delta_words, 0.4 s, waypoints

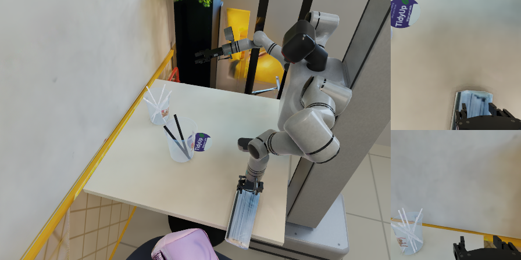R 11 765 1283, -95 30 0, 0 1 100, 64. L 196 892 560, 3 99 17, 99 -1 -12, 52. Camera 963, 0 71 70, 100 0 0

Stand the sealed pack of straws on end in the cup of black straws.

L right 10 down 10 near 60 ccw 1 tipleft 10 open 6
